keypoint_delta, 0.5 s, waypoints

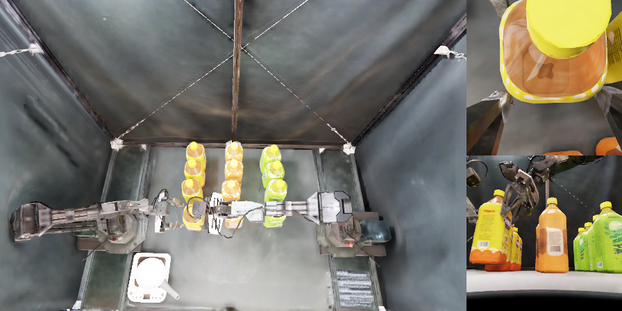R -105 1096 250, -61 79 7, 7 -3 100, 68. L -181 1110 254, 85 53 -2, 4 -2 100, 67. Camera 1251, 2 90 43, 100 -2 0

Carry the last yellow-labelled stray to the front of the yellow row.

R494496519495492503488498472 L498502507495502491502500520
